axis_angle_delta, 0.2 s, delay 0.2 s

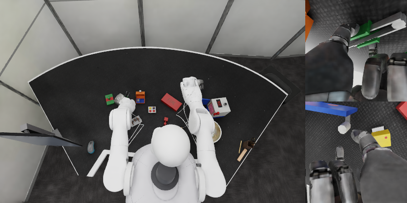R 624 -263 146, -32 -38 -86, -77 64 0, 32, tips -53 -76 197, -49 -116 196, -28 -79 95, -8 -80 88, 11 -86 81. L 592 331 11, 26 -8 -96, 29 96 0, 28, tips -49 81 190, -49 119 191, -26 85 90, -5 87 85, 13 92 75. Camera 33 53 1293, 40 2 -92, 6 -100 0

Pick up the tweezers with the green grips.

right position: 0.0 0.0 0.0; rotation: -0.85 0.47 -0.24 0.1; gripper: 3.4; thumb: 0.0 -0.1 0.0; index: 0.0 0.0 0.0; middle: 0.0 0.0 0.0
left position: 0.0 -0.1 -0.1; rotation: -0.99 0.11 0.00 0.5; gripper: 6.0; thumb: -0.7 -1.4 0.3; index: -0.6 1.5 0.2
